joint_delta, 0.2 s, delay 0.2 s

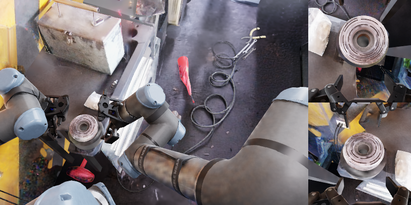R joints -40 -102 -131 -8 112 -34, 367 142 984, 0 59 -81, 100 0 0, 88. L joints -56 -79 -133 -63 83 124, 368 298 988, 0 -14 -99, -100 0 0, 88. Camera 34 -36 1805, 48 -1 -88, 1 -100 2

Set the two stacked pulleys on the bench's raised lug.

R487612540346507488500 L516555593350502516499
